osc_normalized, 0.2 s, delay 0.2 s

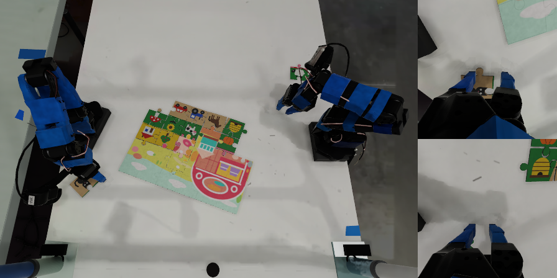R 69 -191 59, 11 18 -98, 28 94 20, 17. L -133 264 26, -1 -1 -100, -56 -83 1, 32. Camera -262 -18 636, 37 2 -93, 8 -100 1

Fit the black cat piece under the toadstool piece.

[0.000, 0.000, 0.000, 0.000, 0.000, 0.000, 0.70, -0.004, -0.002, 0.003, 0.000, 0.000, 0.000, 0.43]
